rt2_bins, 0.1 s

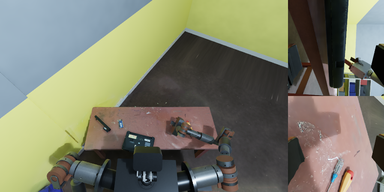R 481 -273 86, 68 -4 -73, 66 -40 64, 72. L 171 54 17, 97 -24 -6, 6 -1 100, 71. Camera -129 12 1384, 57 1 -82, 3 -100 1

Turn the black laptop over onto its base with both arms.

0 128 128 128 128 128 128 1 128 128 128 128 128 128 0
